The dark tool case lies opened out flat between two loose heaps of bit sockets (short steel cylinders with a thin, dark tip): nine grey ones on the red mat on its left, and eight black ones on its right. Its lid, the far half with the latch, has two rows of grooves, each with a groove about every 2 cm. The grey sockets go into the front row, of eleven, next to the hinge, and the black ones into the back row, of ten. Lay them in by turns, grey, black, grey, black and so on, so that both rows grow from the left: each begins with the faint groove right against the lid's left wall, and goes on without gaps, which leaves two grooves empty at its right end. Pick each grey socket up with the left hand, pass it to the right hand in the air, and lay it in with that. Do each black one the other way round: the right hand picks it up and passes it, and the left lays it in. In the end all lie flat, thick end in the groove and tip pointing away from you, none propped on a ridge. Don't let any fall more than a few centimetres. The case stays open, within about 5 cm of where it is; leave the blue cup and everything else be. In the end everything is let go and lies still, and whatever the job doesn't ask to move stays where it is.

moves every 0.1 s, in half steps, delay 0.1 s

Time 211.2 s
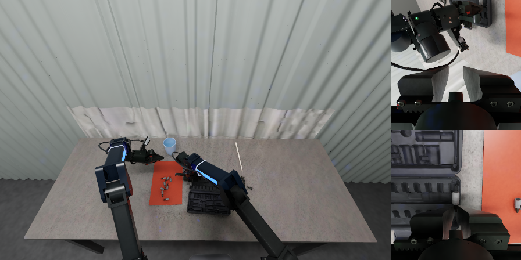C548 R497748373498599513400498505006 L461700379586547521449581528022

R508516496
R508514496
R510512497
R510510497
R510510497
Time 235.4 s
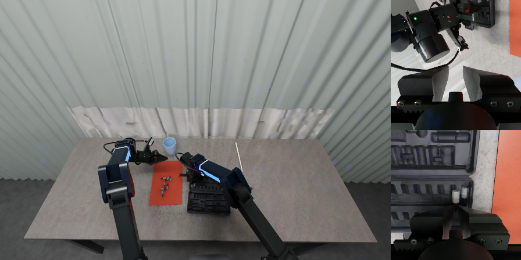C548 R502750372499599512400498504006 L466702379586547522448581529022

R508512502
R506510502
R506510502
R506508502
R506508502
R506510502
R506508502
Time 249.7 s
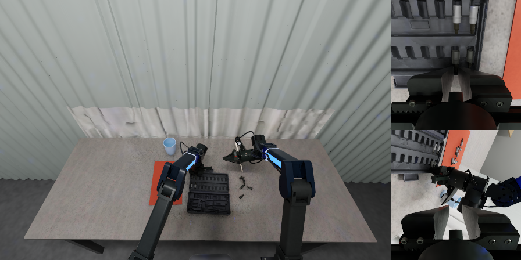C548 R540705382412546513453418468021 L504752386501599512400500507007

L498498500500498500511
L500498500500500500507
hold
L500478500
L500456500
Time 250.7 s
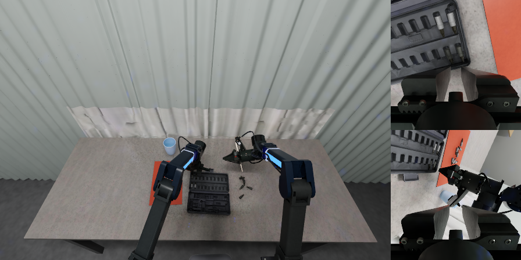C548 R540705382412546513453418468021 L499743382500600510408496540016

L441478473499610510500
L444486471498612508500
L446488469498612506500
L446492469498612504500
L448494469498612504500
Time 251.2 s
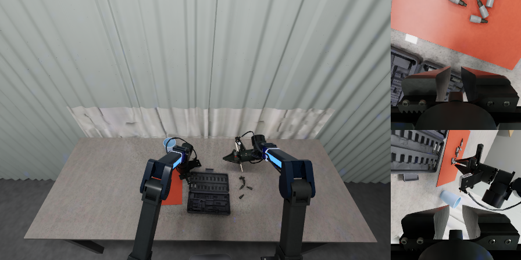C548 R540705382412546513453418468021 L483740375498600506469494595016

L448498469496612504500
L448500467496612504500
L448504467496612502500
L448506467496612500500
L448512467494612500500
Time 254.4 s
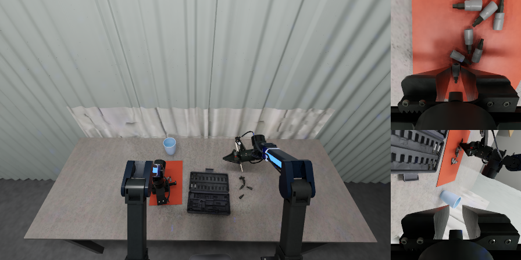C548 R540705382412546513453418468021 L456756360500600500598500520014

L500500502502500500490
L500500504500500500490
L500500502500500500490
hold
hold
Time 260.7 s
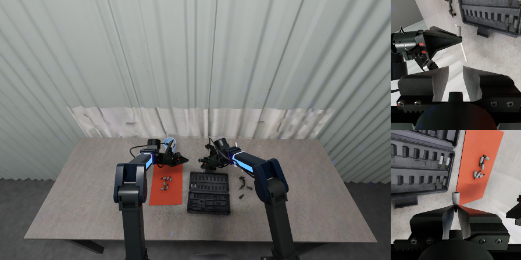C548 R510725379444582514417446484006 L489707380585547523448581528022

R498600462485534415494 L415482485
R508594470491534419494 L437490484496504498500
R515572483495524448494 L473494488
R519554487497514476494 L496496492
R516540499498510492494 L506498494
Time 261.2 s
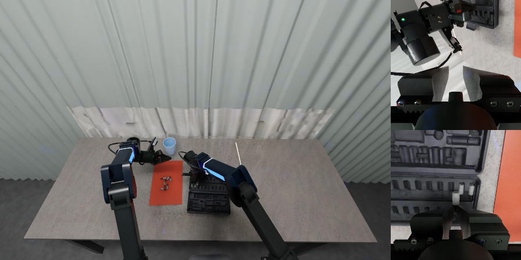C548 R507746371499599511400498502006 L471703380585547522448580528022

R510538505502506496494 L506498494
R506532500 L504498496
R506522500 L504498496
R506514500 L504500496
R506510498
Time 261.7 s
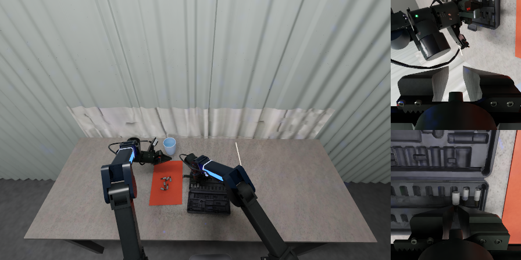C548 R507751372499599512400498504006 L471703379586547521449581529022

R506510498
R506508498
R506508498
R506506498
R506506498
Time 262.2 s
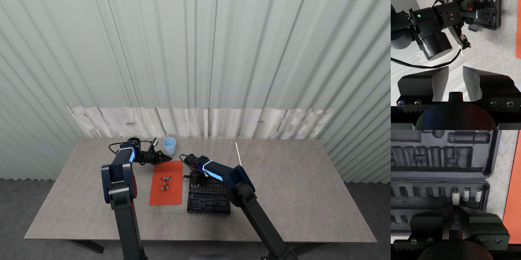C548 R508751372500599512400499504006 L471703379586547521449581528022

R504504498
R502502498
hold
hold
R500502498498500500514
R500500500498500500510
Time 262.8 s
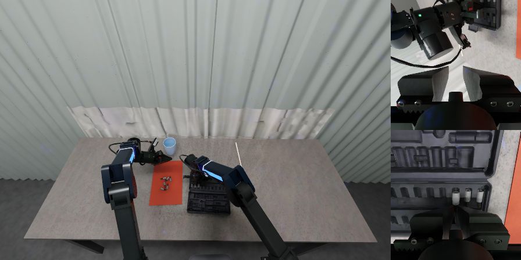C548 R508752371500599512400500505009 L471703379586547521449581528022

R500498500500500500506
hold
R498476500
R498452502
R522438493498514502500
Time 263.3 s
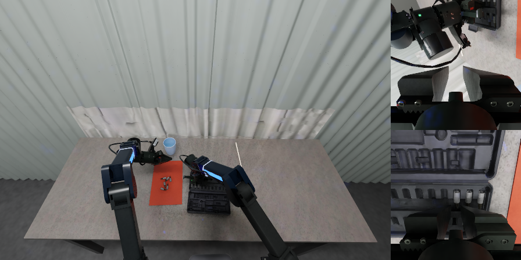C548 R508750371501599512400500505016 L471703379586546521449581528022

R547436485496528504500
R592454471492542506500
R622472461492552508500
R633488460494556508500
R626496463496558508500
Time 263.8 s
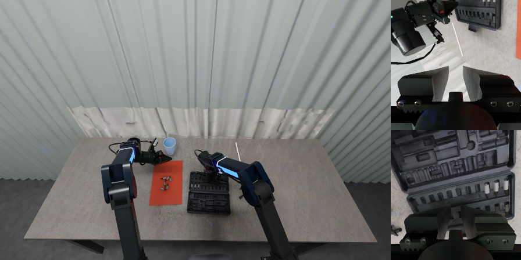C548 R532739363502600506407500537016 L471703379586546521449581528022

R622506463496556508500
R624514461494556508500
R614524464496552506500
R602530470496548504500
R565536482498530504500
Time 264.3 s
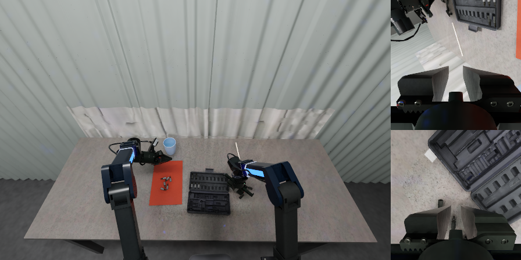C548 R559743354501600500430501571016 L471703379586546521449581528022

R539538490500516504500
R512524497502506502500
R500508498
hold
hold
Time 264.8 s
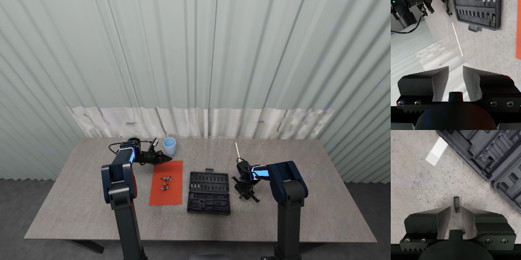C548 R566749352500600500438500578016 L471703379586546521449581528022

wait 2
R498520500
R498544502
R500544502
R500532500
R500516502
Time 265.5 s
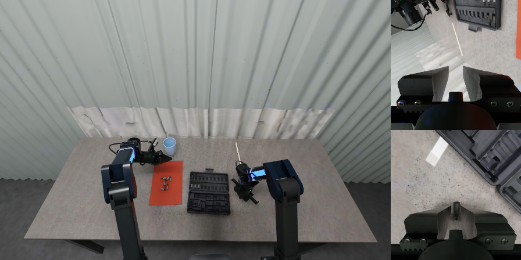C548 R566755352500600499438500578016 L471703379586546521449581528022

R500508500
hold
R500502500
R500500500500500502484
R500500500500500502484
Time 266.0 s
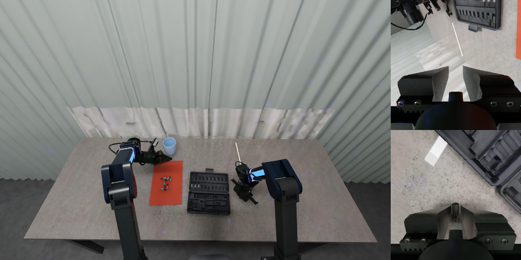C548 R566756352500600500438500579013 L471703379586546521449581528022

R500500500500500500489
R500500500500500500489
R500500500500498500489
hold
R500478500
R500456500
R484428507503482516490
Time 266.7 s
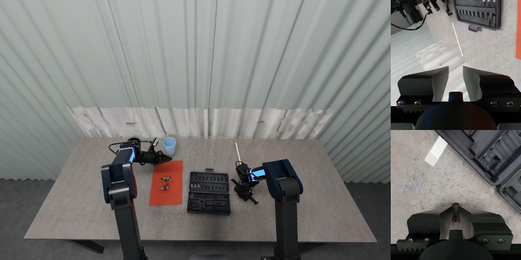C548 R566754352499600500438499579011 L471703379586546521449581528022

R467416516506464532490
R434406534517444549490
R405402547525432558490
R383404555535426560490 L532506506
R376410559541428560490 L566510510
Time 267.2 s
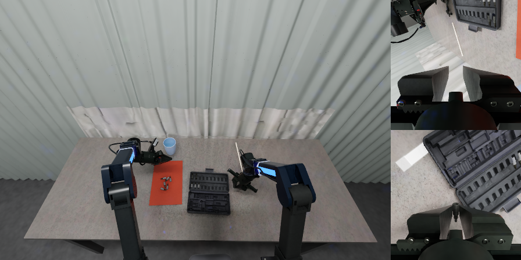C548 R553734360466594507420468551011 L472703379586546521449582528022

R372416561549432561490 L603512516
R370420563557438561490 L617512523
R376430559559448555490 L611514526
R383434557561456552490 L601514528502494502500
R407450545552468541490 L575510524502494502500
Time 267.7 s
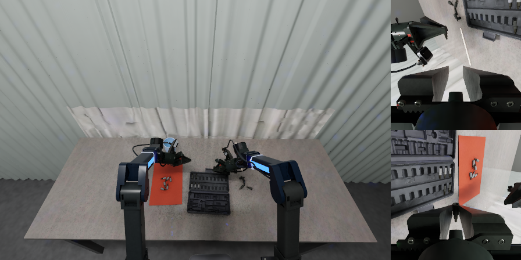C548 R524719375424564512435424493011 L498707380587546518451582528022

R426462532542476532490 L553508523504494502500
R459474518525486517490 L523510515502494504500
R481482509514494509490 L503506512502496504500
R494486506506496504490 L495504510
R496490504504498504490 L493504510
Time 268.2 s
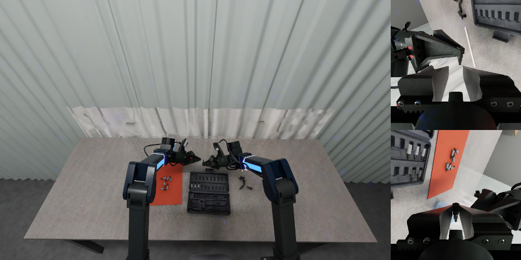C548 R513714380413548514450419469011 L508708382587546519450582528022

R498490502 L493504510
R498492500 L496504508
R498494500 L496502506
R498494502 L498500506
R500496502
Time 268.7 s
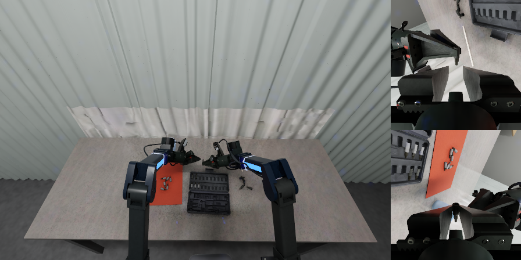C548 R513713380413547514452418468011 L508709383586547520449581528022

hold
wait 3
L522512505498500500500
L543524511
L542522506
L528510504
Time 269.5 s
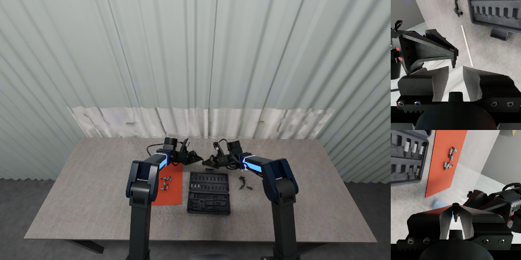C548 R513713380412546514452418468011 L512712384586547520449581528022

L508500504
hold
L500500500496498500478
L498500500496498500478
L500500500496500500491
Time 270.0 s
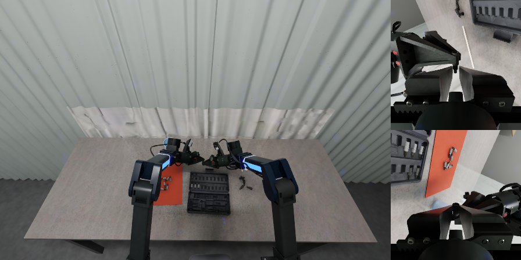C548 R513713380412546514452418468011 L514712385586547520449581528009

L500502500496500500495
L498502498498500500495
L498500498498500500495
hold
R498500498500498500514
R500500498500498500511
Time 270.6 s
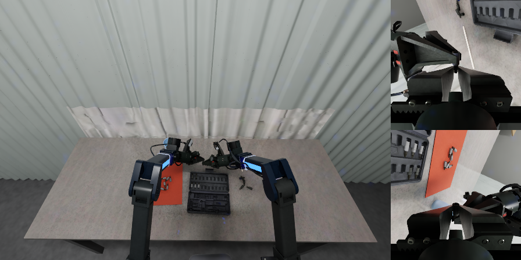C548 R513713380412546514452418468012 L514712385586547519449582527007

R502498498500500500508
R504502498
R548486499 L494522500497498522495
R592472499 L484546499491494544495
R632464506 L484578499488492567495
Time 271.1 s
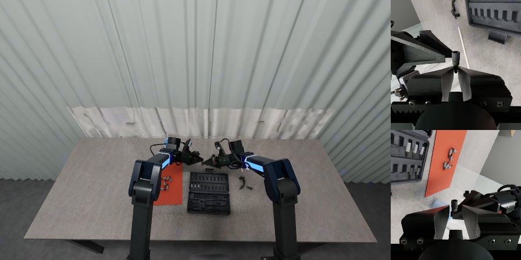C548 R518711380412546513452418467021 L512714385581555520442578524007

R642468506 L486598499483490583495
R614476501498496498500 L488606497483488591495
R584484495 L488604495483486591495
R539498490 L486594497485484585495
R509504488 L482586495487484579495
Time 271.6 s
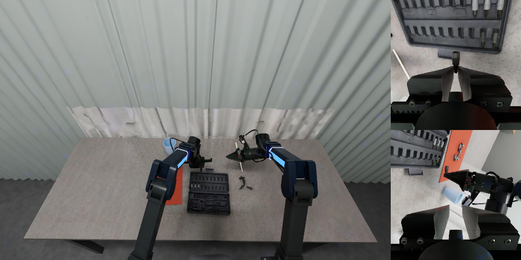C548 R546703383413546515451419467021 L512738386523596515403521511007

R498504494 L480566493491488550495
R498502496 L482548491495492522495
R498504496 L488534499500496506495
R498504496 L492530506
R498502496 L496526502
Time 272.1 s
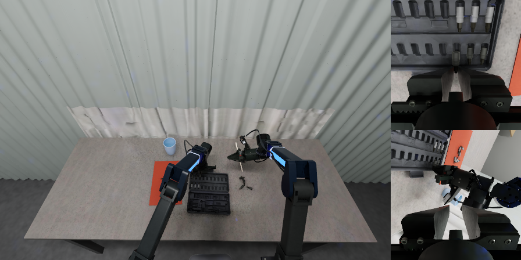C548 R546704382413546514452419467021 L510749385502599512400501507007

L498520500
L498510500
L500506500
hold
hold
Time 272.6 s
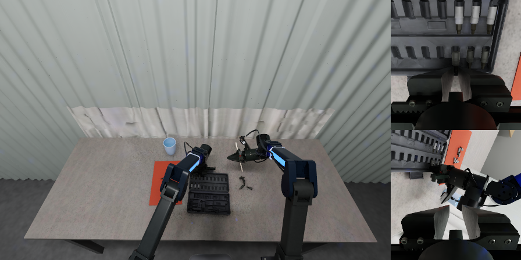C548 R545704382412546513452419467021 L509752385502599512400501507007

hold
hold
hold
hold
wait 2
L500500500500500500514
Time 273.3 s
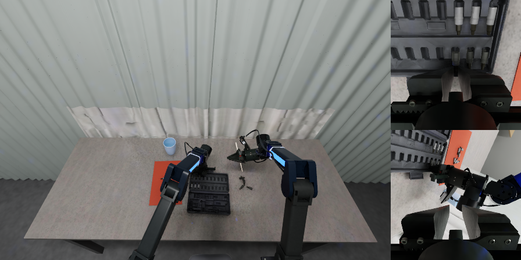C548 R545704382412546513452418468021 L509753385501599512400500507007

L500498500500500500511
L500498500500500500507
hold
L500478500
L500456500
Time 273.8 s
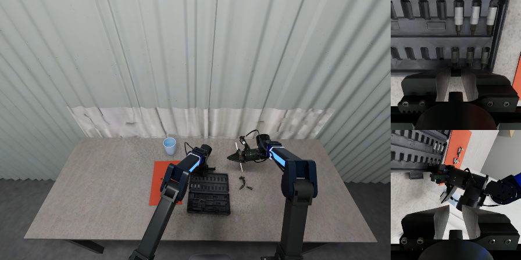C548 R545704382412546513452418468021 L509753385501599512400500507016

L482440493498524504500
L467432490498548506500
L433448474495578510500
L404464462493594512500
L396478462495604510500
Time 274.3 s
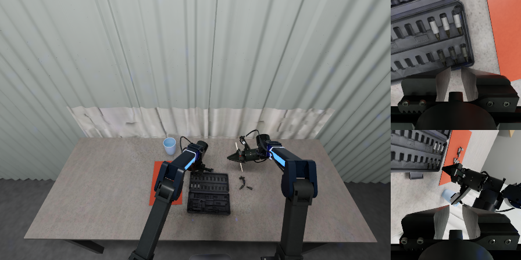C548 R545704382412546513452418468021 L500742381499600509408496538016

L400484466498608506500
L404492466496610504500
L404498462494610504500
L404504462494610502500
L406510463494612502500
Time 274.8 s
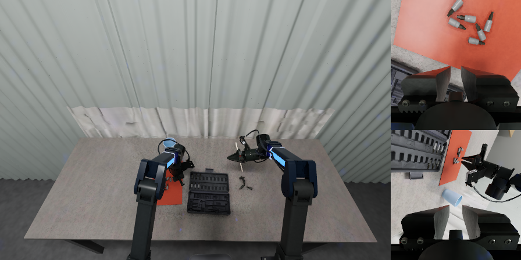C548 R545704382412546513452418468021 L470741371498600503472497596016

L416520467496604500500
L426526470496596498500
L455528479496566496500
L479528489498538494500
L500518494500518494500
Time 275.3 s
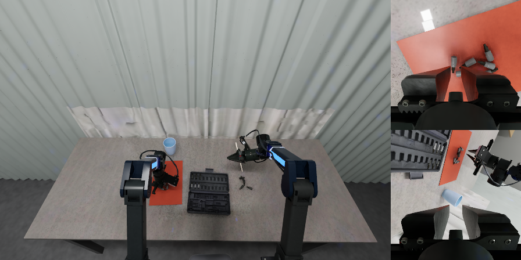C548 R545704382412546513452418468021 L453747366497600501528500596016

L506508492498508494500
L506500496498502494500
L506498494498502494500
L508498494498502494500
L508500494
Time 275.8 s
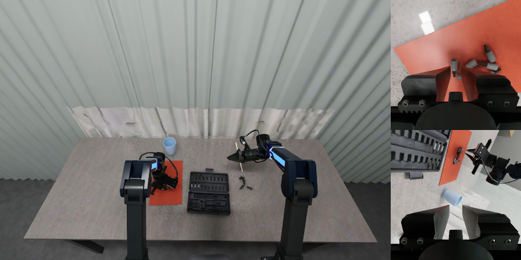C548 R545704382412546513452418468021 L453749366498600501533500594016

L504498496
L502498496
L502498496
hold
hold
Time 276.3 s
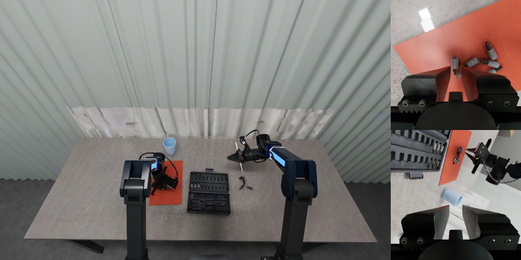C548 R545704382412546513452418468021 L454749365500600500533500594016

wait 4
L498522500
L498544500
L500546500
L500536500
L500520504
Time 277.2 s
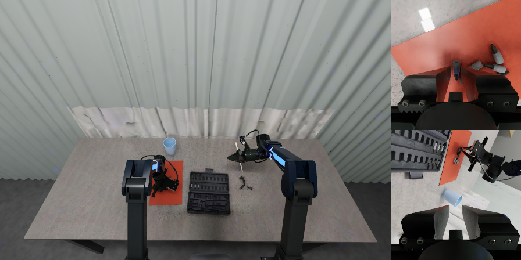C548 R545704382412546513452418468021 L454754364500600500533500594016

L500512502
L500506502
L500504500
L500504500500500500484
L498504500500500500484
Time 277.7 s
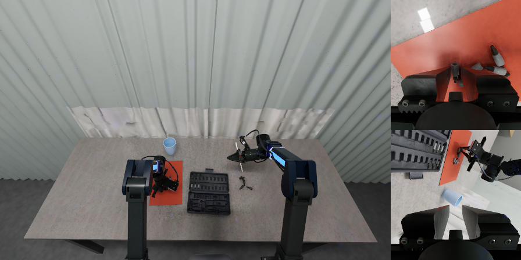C548 R545704382412546513452418468021 L454756365500600501534499594011

L498502500500500500490
L500502500500500500490
L500502500500500502490
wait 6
L498480500
L498458500
L512432503501478486490
L529416510506456470490
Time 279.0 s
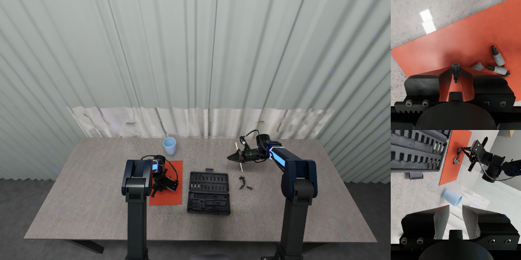C548 R545704382412546513452418468021 L453752364500600500532500595011

L565410518503432450490
L591410521497418440490
L611412526488412433490
L619414529482412431490
R476504503 L620420531472414428490
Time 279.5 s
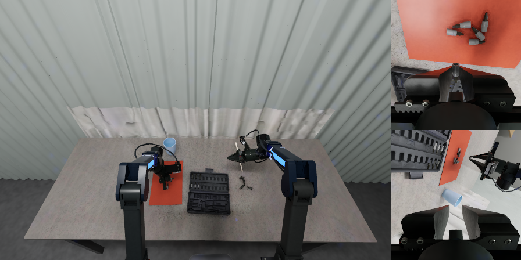C548 R545704382412546513452418468021 L469735369534594508475501597011

R450508503 L622420533466418426490
R421512508 L624422537460424426490
R409512513 L624424537456430423490
R415512515 L616430537454440427490
R423514516 L606438534454448433490
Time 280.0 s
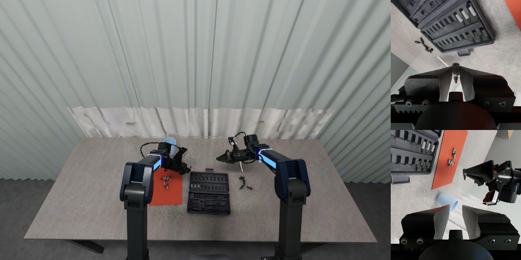C548 R529705382412546511453418466021 L497721375571568516438551559011

R445516515500506498500 L583454527461464448490
R457514512 L565464522470474458490
R481510511 L535474514483486475490
R496508508 L514478509497494488490
R504506508 L504482504502500494490
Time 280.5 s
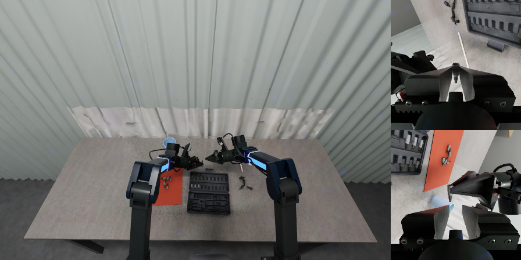C548 R518707383412545512453418467021 L512716379585549520447580527011

R504506508 L504484504504502494490
R504506506 L504484504504502496490
R504506506 L504484504504502496490
R504504506 L502488502
R502504504 L502490502
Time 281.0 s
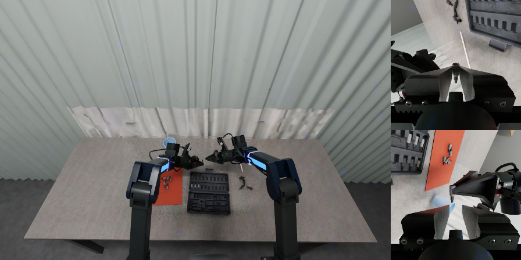C548 R518708383412546513452419467021 L513715379585548520448581526011

L500492502
L500494502
L500496500
hold
hold
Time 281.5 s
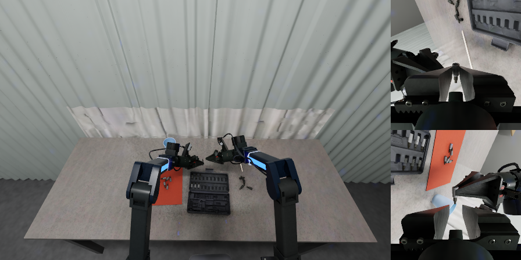C548 R518708384412546513452419467021 L513714380586547520449581527011

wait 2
R482512505496500500500
R461524510494498500500
R464524504
R472514498
R488502501
